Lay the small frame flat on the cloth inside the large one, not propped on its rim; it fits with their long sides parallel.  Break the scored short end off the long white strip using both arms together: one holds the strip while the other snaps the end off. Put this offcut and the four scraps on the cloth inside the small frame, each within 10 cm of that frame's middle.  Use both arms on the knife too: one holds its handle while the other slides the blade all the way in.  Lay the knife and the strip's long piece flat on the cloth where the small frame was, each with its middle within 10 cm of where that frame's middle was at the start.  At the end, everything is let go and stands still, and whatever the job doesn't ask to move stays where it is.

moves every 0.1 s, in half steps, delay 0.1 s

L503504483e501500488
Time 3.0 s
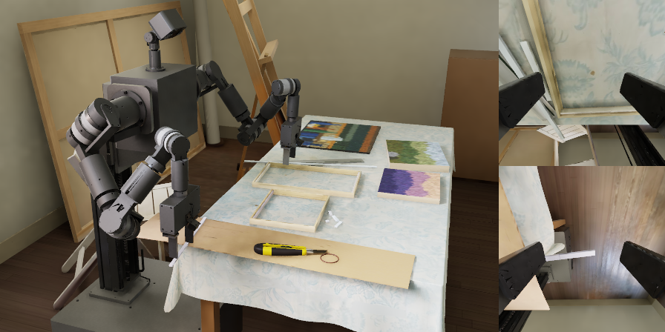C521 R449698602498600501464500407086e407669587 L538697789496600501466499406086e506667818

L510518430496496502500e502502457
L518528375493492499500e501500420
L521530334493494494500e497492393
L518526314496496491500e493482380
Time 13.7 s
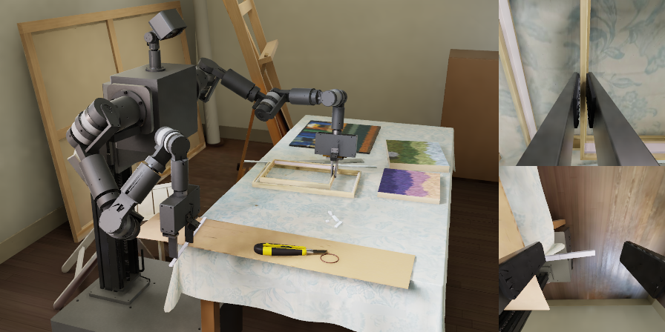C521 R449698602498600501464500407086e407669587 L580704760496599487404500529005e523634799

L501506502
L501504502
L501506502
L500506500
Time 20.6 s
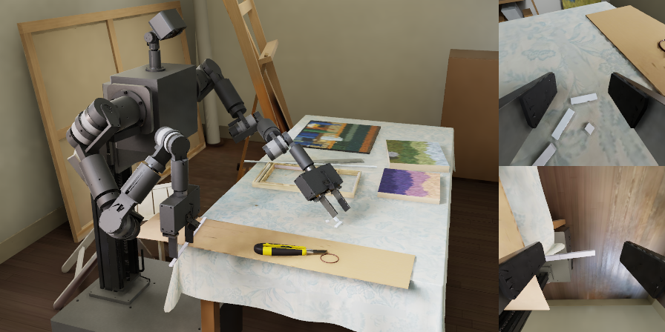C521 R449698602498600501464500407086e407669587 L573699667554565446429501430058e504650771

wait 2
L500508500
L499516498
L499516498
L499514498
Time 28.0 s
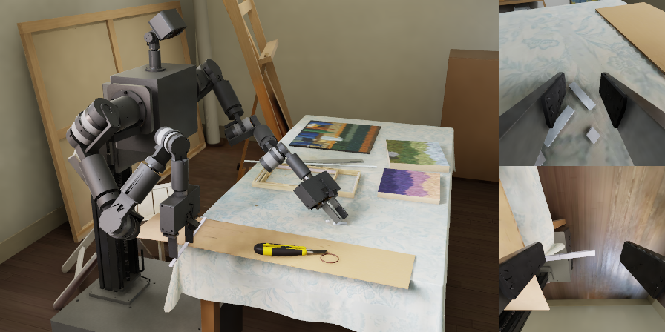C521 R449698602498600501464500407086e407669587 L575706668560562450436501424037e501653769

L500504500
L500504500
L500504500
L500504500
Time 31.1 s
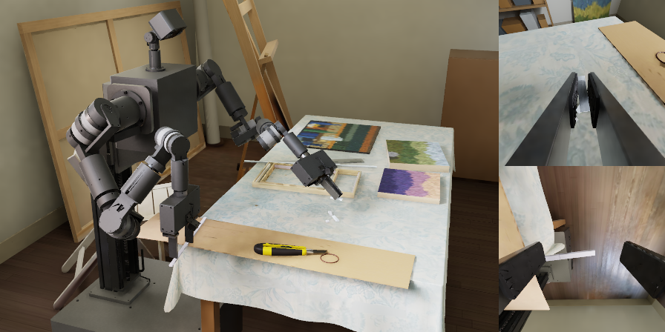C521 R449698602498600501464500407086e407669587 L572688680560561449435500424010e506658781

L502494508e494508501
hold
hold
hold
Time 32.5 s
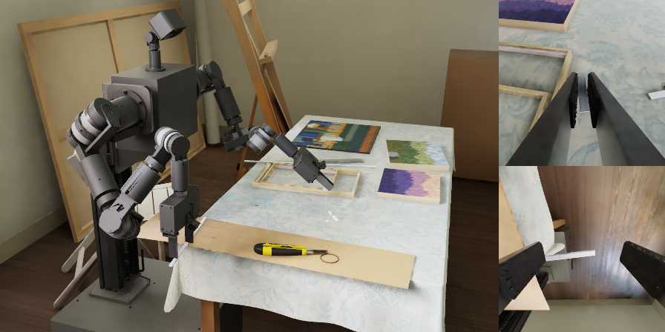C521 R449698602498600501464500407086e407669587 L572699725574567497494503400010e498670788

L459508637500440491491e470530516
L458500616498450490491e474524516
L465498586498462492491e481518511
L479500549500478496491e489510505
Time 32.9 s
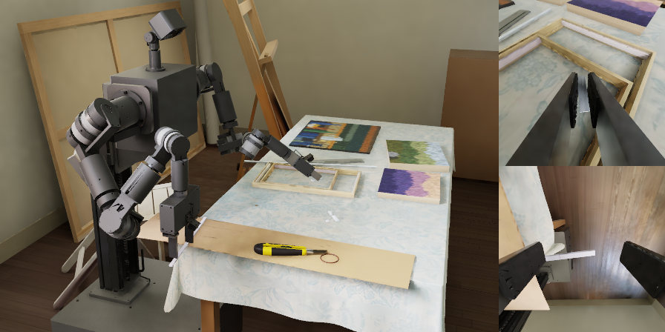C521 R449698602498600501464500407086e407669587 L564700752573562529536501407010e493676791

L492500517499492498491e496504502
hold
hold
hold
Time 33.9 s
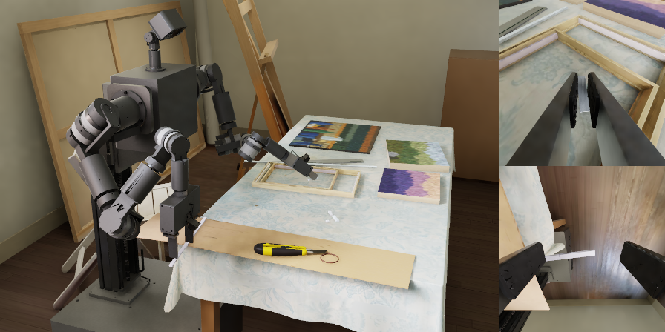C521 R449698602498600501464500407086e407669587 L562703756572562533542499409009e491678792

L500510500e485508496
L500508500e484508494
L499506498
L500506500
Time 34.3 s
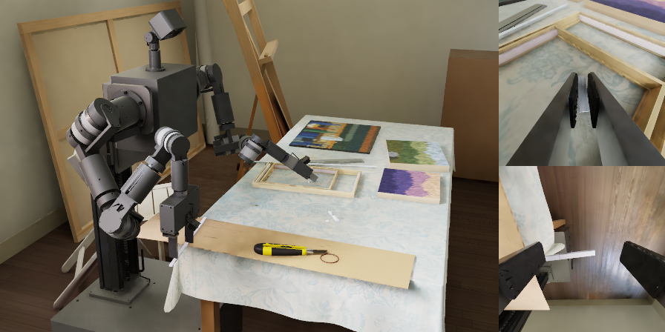C521 R449698602498600501464500407086e407669587 L562705757572561533543500410009e489679792

L500508500
L500506500
L500506500
L500506500
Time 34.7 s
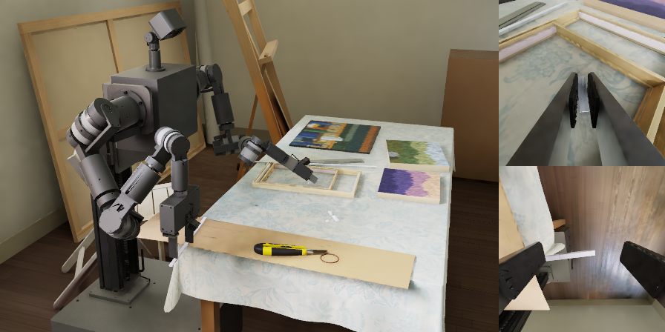C521 R449698602498600501464500407086e407669587 L562706757572561533542500409009e488679792

L500504500
L500504500
L500504500
L500506500
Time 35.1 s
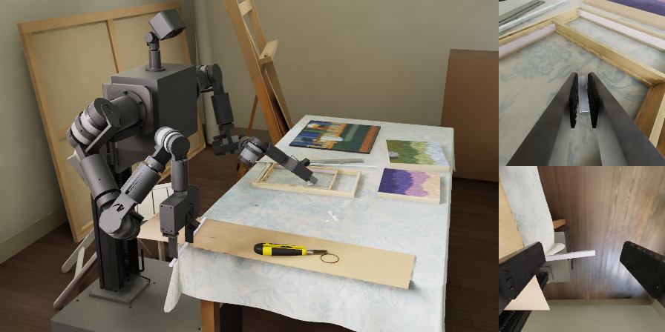C521 R449698602498600501464500407086e407669587 L562707757572561533542500409009e488680792

L500506500
L500504500e489504496
L500504500e489504496
L499506498
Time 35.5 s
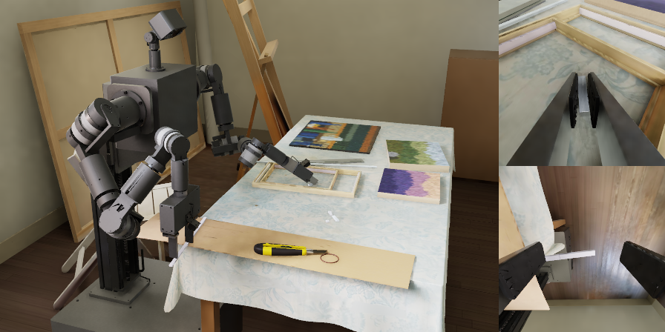C521 R449698602498600501464500407086e407669587 L562708757572561534543500410009e487680793

L500506500
hold
hold
hold
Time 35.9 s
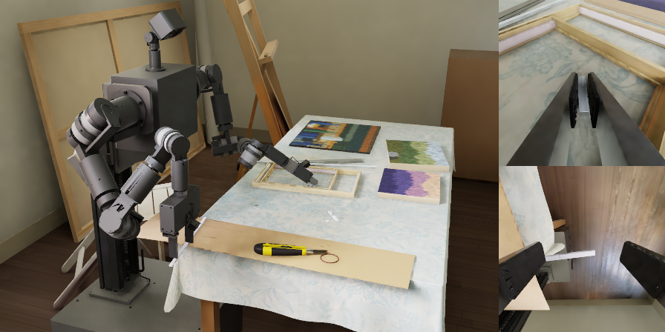C521 R449698602498600501464500407086e407669587 L562708757572561533542500409009e487680792

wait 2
L499498498502500499519
L500498500502500499519
L501478493500500500506
L500458487
L505442467
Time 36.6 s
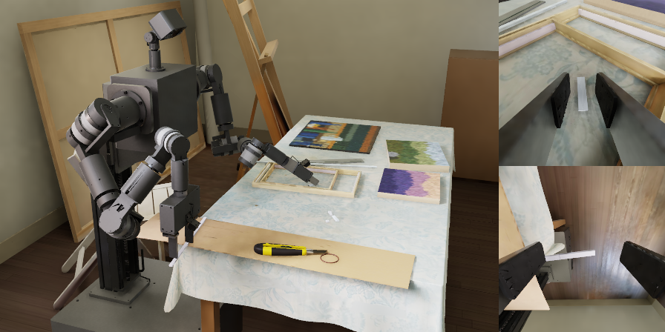C521 R449698602498600501464500407086e407669587 L562706756572561534543501410027e487679790

L507434453
L506430447
L506428445
L507428442
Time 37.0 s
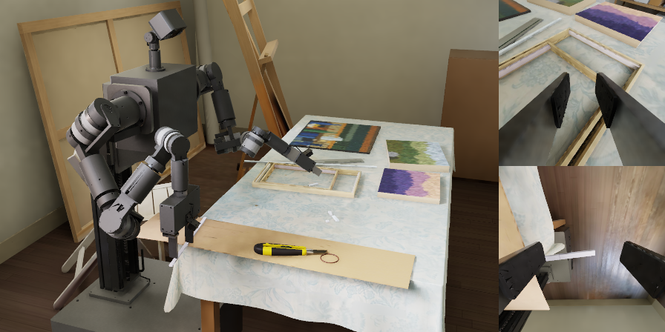C521 R449698602498600501464500407086e407669587 L563692746572561534542500409027e491671780

L507428444e532434450
L504436452e535434462
L505442458
L503468477
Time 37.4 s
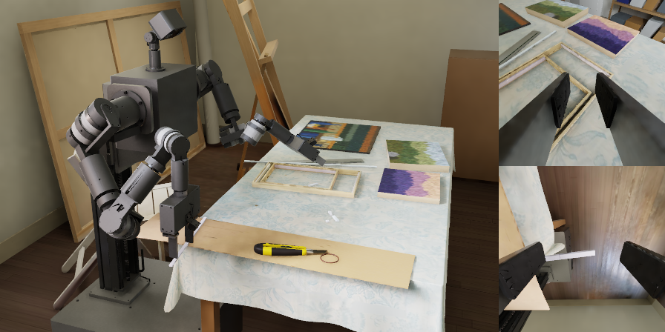C521 R449698602498600501464500407086e407669587 L564678735572561534543500410027e497659770

L503490497
hold
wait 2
L500500500501502502500e500500500
L501506497502504505500e501500502
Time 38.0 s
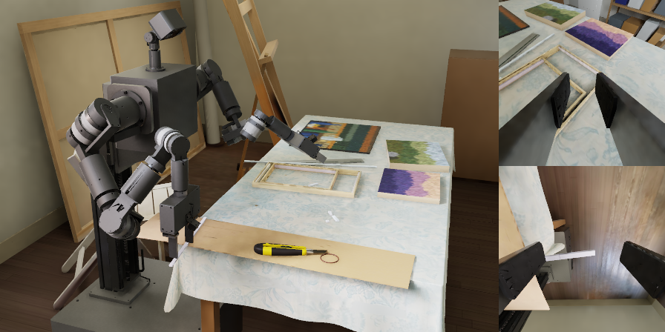C521 R449698602498600501464500407086e407669587 L564675733572561533542500409027e499655768

L504512494506508508500e503498501
L507518492508514514500e503498503
L510524489510518517500e506498504
L511530486511522519500e507496506
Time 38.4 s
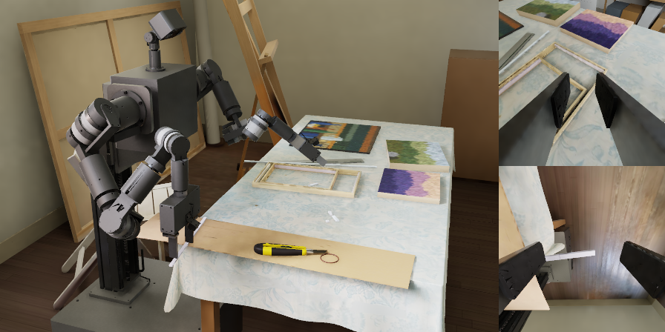C521 R449698602498600501464500407086e407669587 L565679731569566531534508406027e499654768

L510534484513526523500e507498506
L510538482513530525500e507496506
L508540479512534525500e510496507
L507542477510536526500e510494507
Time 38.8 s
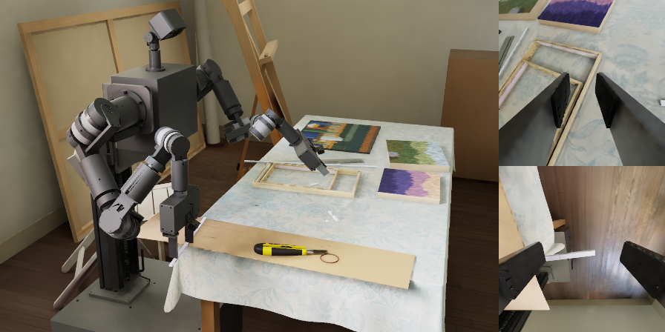C521 R449698602498600501464500407086e407669587 L567687727562575524510522403027e501653769

L505544473509538529500e509492505
L504542470506540528500e509490505
L500540467504542527500e510492507
L498538466502544523500e510492507
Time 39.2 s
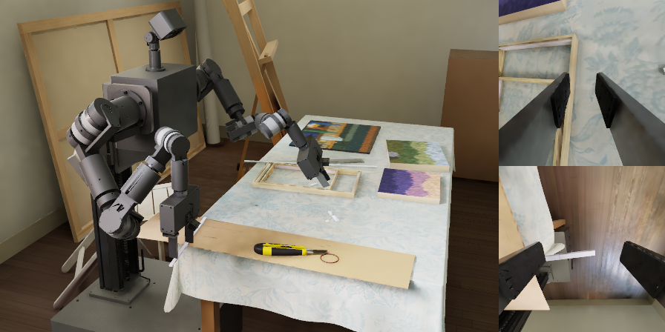C521 R449698602498600501464500407086e407669587 L568696721550586511475527407027e503652771

L496534462497544523500e510494508
L495530460495546522500e510492507
L495522456492546517500e510492507
L495518456489542514500e510492507
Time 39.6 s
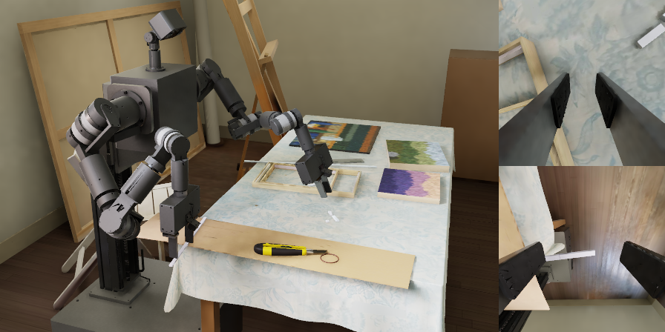C521 R449698602498600501464500407086e407669587 L567704713536593494440519422027e505650772

L494512454486542513500e510492507
L494506454484540509500e510492507
L497498455483538506500e508494507
L498494457481536502500e508494507
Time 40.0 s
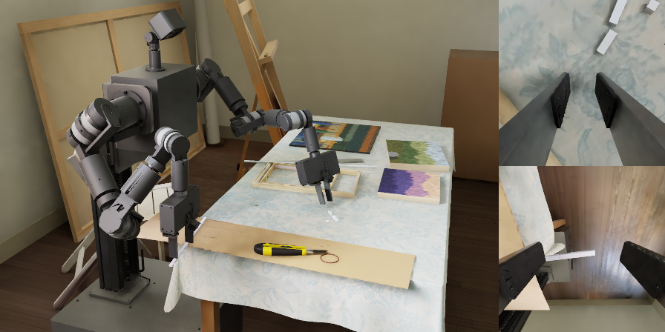C521 R449698602498600501464500407086e407669587 L566706703523594475417506444027e507649774

L501490458480530500500e508494507
L502488462482528499500e506490504
L504484465483526497500e506492504
L506482469483520497500e504494505
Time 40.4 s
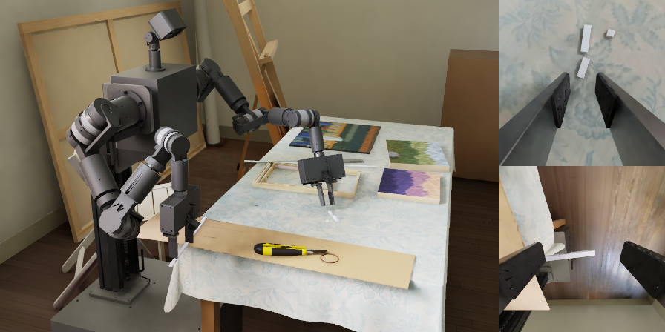C521 R449698602498600501464500407086e407669587 L566704694515589458406500466027e508647775

L505482473485518496500e504496505
L505482478487514495500e504498505
L505486482489510496500e502500504
L505490487492508497500e501498502
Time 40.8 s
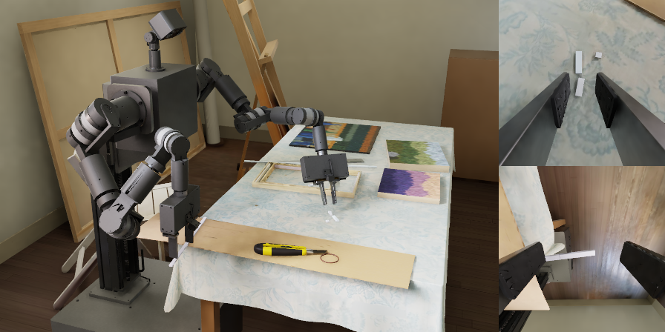C521 R449698602498600501464500407086e407669587 L567701689512584447403500478027e509646776

L503494492495504498500e501500502
L501496497e501502502
hold
hold
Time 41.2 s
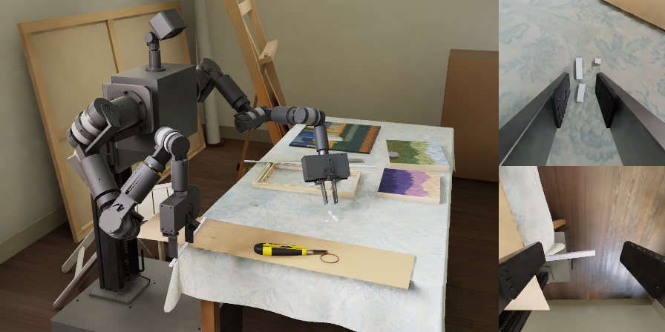C521 R449698602498600501464500407086e407669587 L568700687511582444402500480027e509646776

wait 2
L502508499
L503516501
L501516502
L500512500e511496515
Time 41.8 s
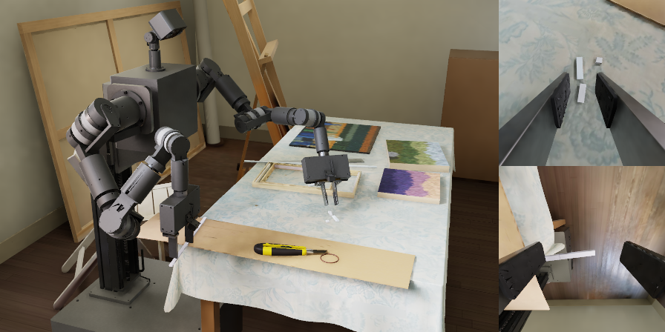C521 R449698602498600501464500407086e407669587 L568702687512582444402500480027e510646776

L502512499e515494518
L501514502
L500508500
L502506499501502497500
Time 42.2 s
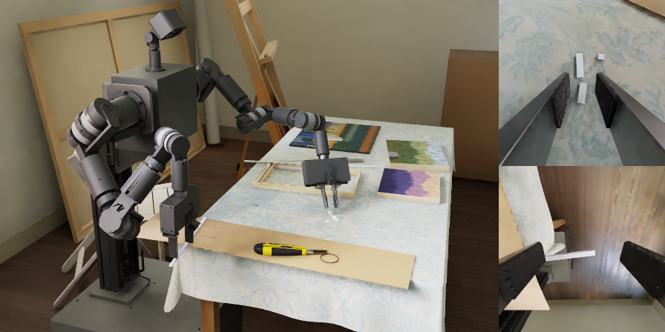C521 R449698602498600501464500407086e407669587 L568704687512582444402500480027e511646778

L500506500
L500506500e512494512
L500508500e515490513
L503506501
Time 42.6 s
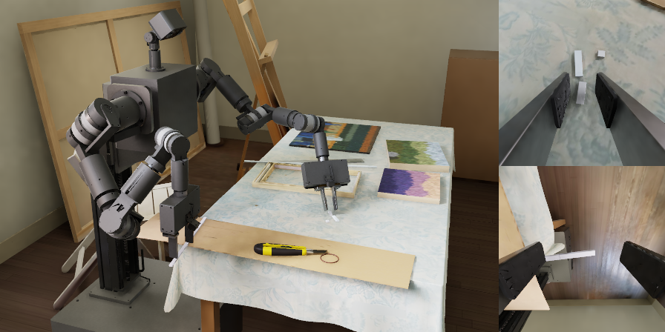C521 R449698602498600501464500407086e407669587 L568706687512582444402501481027e512645779

L501506502
L500506500
L500504500
L500504500
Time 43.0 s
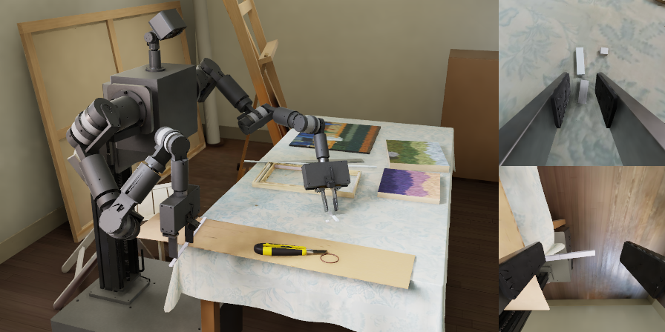C521 R449698602498600501464500407086e407669587 L568707688512582444402501481027e513645780

L500506500e510490508
L500504500e511488510
L503504503
L500504500
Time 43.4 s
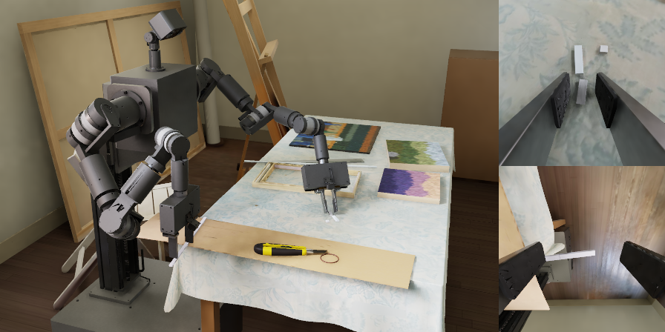C521 R449698602498600501464500407086e407669587 L568708687512582444402501481027e514644781

L500504500
L502504499
L500504500
hold
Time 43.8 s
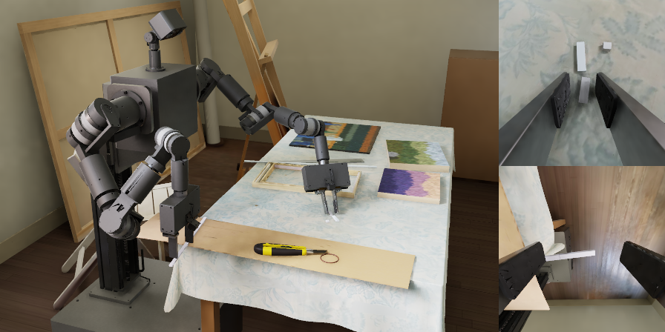C521 R449698602498600501464500407086e407669587 L569709688512582444402501481027e514644781

Le507490506
Le506490504
hold
hold
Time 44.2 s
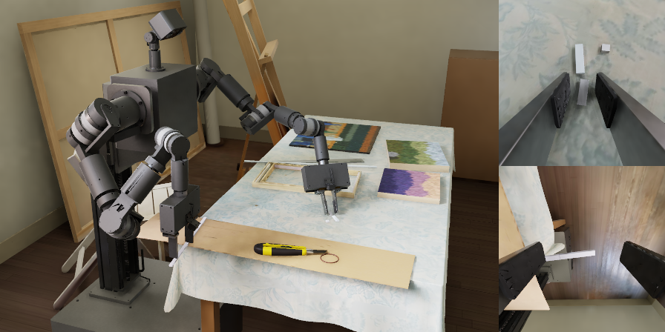C521 R449698602498600501464500407086e407669587 L569709687512582444402502481027e515643782

hold
hold
hold
hold
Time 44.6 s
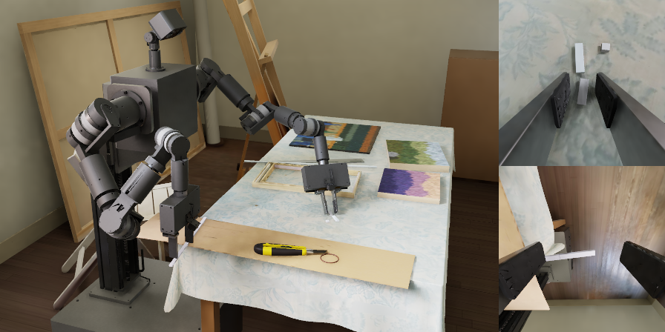C521 R449698602498600501464500407086e407669587 L568709687512582444402502481027e515643782

hold
hold
L500500500500500500473
L500502500501500502473
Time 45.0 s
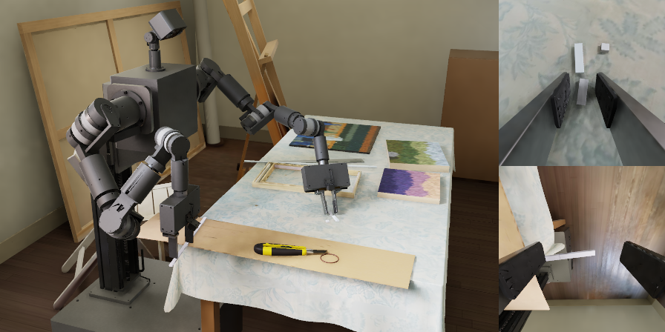C521 R449698602498600501464500407086e407669587 L568709687512582444402501481018e515643782

L500500500500500500492
L500498500500500500492
L500502500501500502492
L501474506
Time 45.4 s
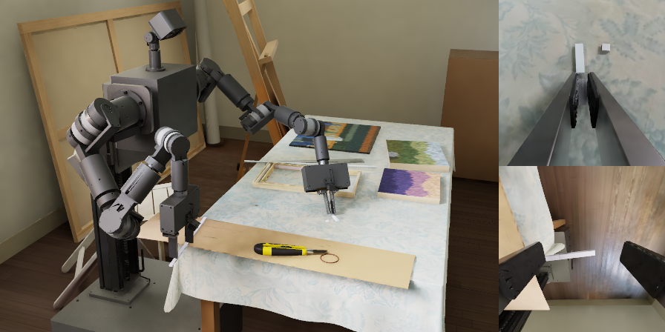C521 R449698602498600501464500407086e407669587 L569709687512582444402501481009e515643782

L499444516
L499428542
L500420562
L502428563
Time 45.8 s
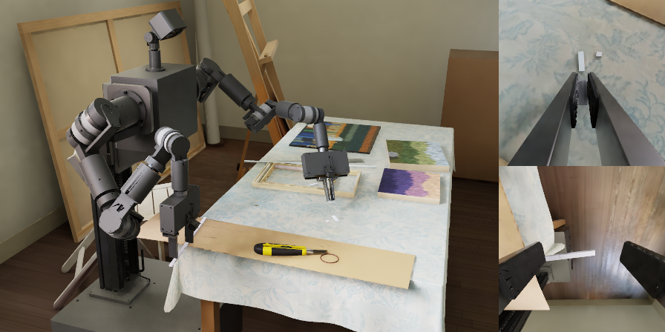C521 R449698602498600501464500407086e407669587 L568699692511582444402501481009e517643788

L499436555
L501466530
L502492505
hold
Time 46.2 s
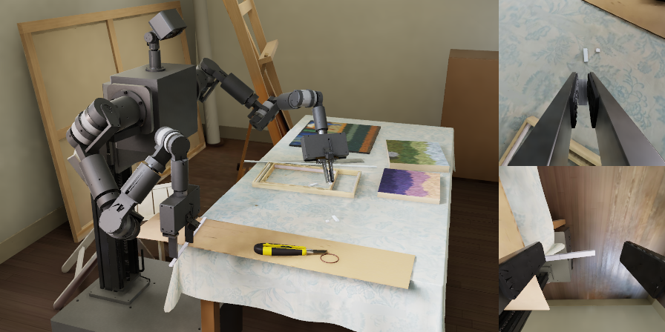C521 R449698602498600501464500407086e407669587 L568686703512582444402501481009e521642799

hold
hold
L500508513498500501492e497514512
L501530555494500507492e489542544
L502558609492498512492e477568581
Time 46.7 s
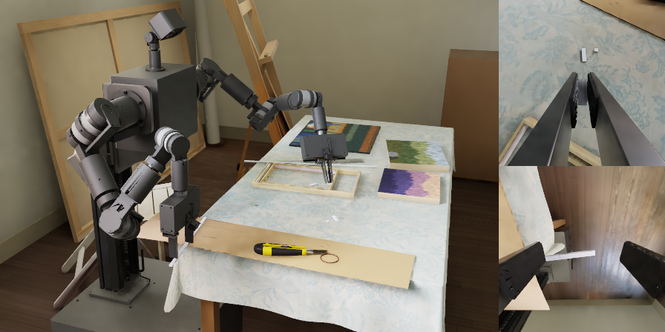C521 R449698602498600501464500407086e407669587 L568688705511581443402500481009e520645802

L503570655493496510492e460582610
L499572690498496505492e443580625
L491560702502498499492e433564627
L486544691506498493492e431544617
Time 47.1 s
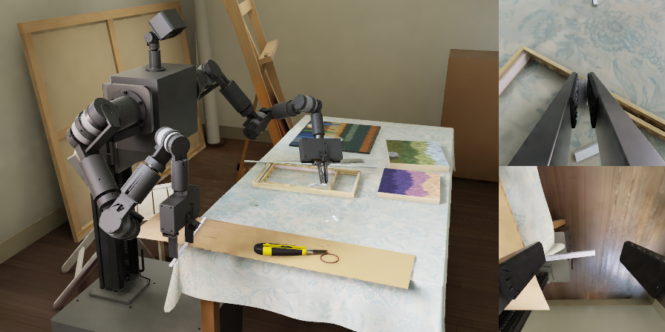C521 R449698602498600501464500407086e407669587 L568701741508580440402495480009e511660824

L480528654509500491492e440526591
L485516593506502495492e462510552
L493506534e487502519
L498502505
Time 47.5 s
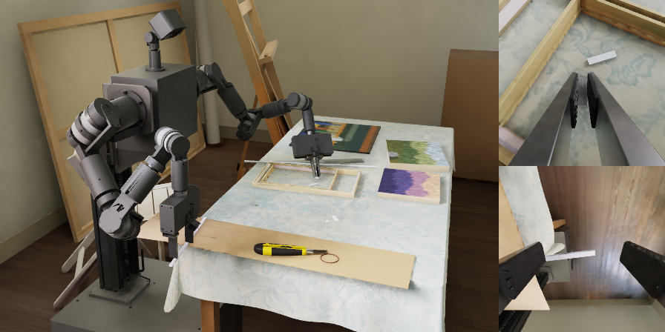C521 R449698602498600501464500407086e407669587 L565706768512582444402501481009e500666841

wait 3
L500502500
L502504499
L500504500
L500504500
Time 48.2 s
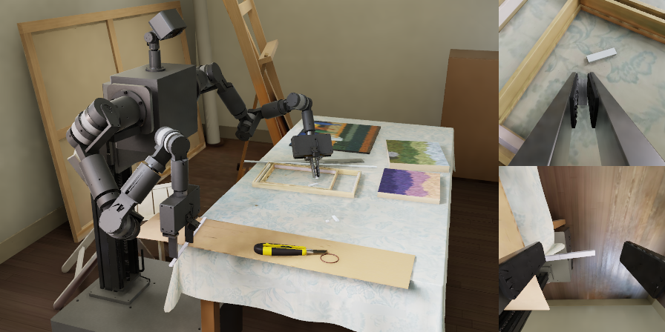C521 R449698602498600501464500407086e407669587 L565707768512582444402501481009e500666842

L500506500
L500504500
L500504500
L502506499
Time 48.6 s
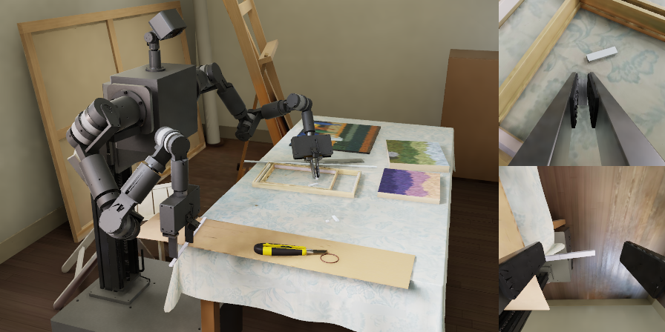C521 R449698602498600501464500407086e407669587 L565707768512582444402501481009e500666842

L500506500500498500492
L500504500
L500506500
L500504500
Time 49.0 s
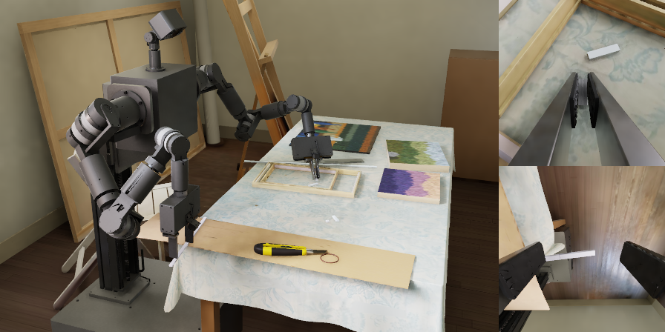C521 R449698602498600501464500407086e407669587 L565709768512582444402501480009e499667841

hold
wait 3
L500500500500500500519
L500498500501500502519
L501472488500500500506
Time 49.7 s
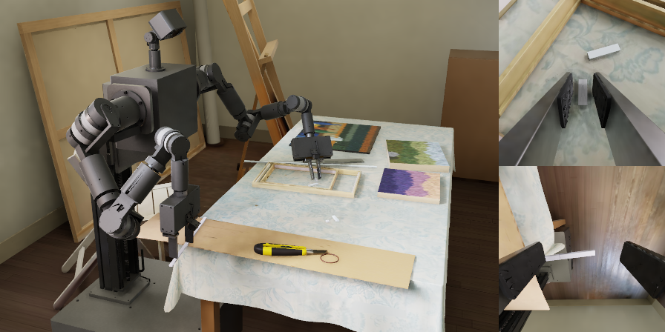C521 R449698602498600501464500407086e407669587 L565709768512582444402501480024e500667841

L502448479
L503432459
L504422441
L507426442
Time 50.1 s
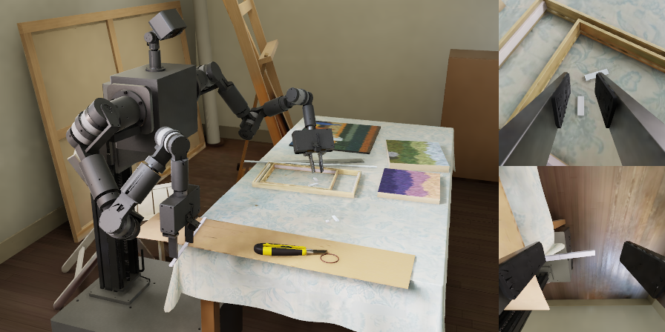C521 R449698602498600501464500407086e407669587 L565698762512582444402500479026e505663838

L505434449
L502462471
L501490493
hold
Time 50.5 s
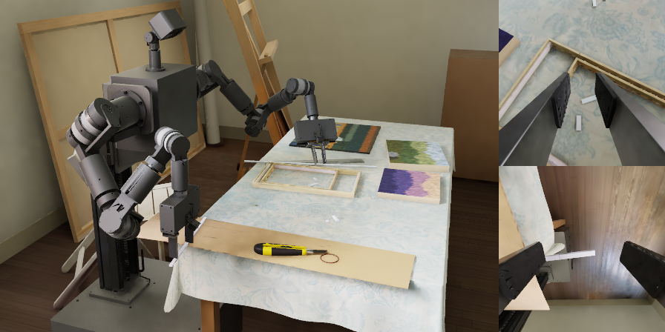C521 R449698602498600501464500407086e407669587 L566687752512582443402501480026e511659831

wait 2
L502504495e504498494
L513510474497494503500e506500480
L525518449494488507500e509504461
L532526426493486508500e509504443
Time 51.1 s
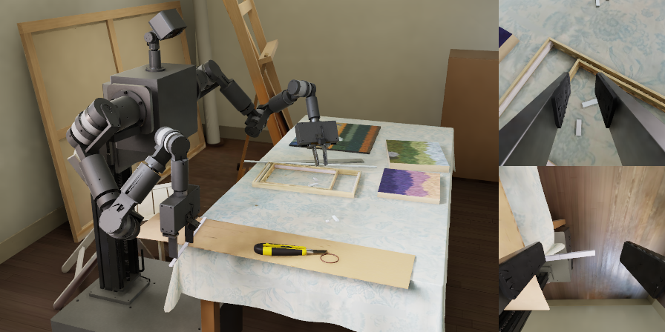C521 R449698602498600501464500407086e407669587 L567688751512582444402499478027e511659830

L534534405493486508500e510502430
L531538389492484506500e506500418
L526540378494484505500e503496411
L518540371496488502500e502486403
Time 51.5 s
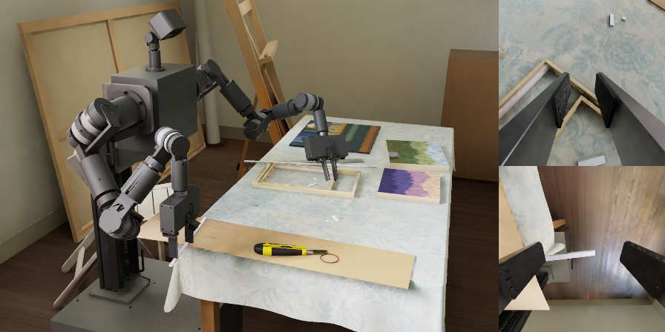C521 R449698602498600501464500407086e407669587 L575697728515579440407491465027e513659812

L507536367499492498500e496480401
L495530368501494497500e493476402
L488520378501496493500e487472409
L483512387500498491500e485472419
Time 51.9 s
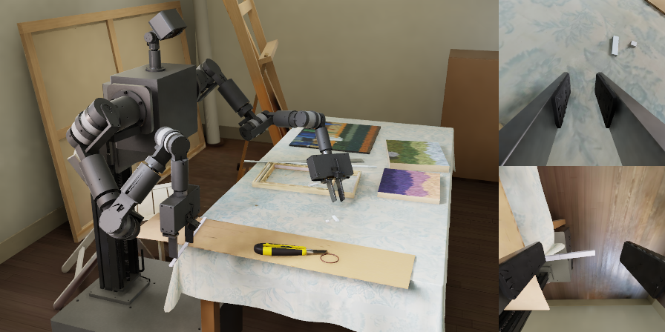C521 R449698602498600501464500407086e407669587 L576705700520578441409492459027e512655792

L480508404500500491500e483470429
L479500421501502488500e482474442
L484498441500504491500e487478457
L491498467e493484475
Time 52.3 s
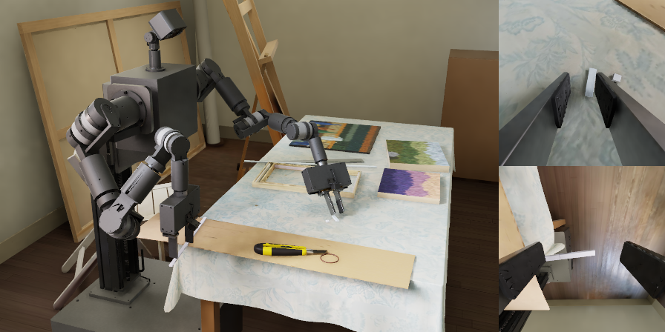C521 R449698602498600501464500407086e407669587 L572707680526577442409499459027e509650778

L497496488e498494490
hold
hold
hold
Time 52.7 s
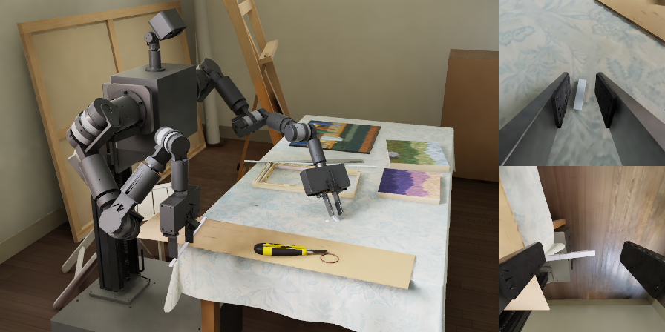C521 R449698602498600501464500407086e407669587 L571706677526576441408500460027e508648775

hold
L500502500
L500506500
L500506500502500499500
L501506502
L501506502e515492513
L500506500e516490517
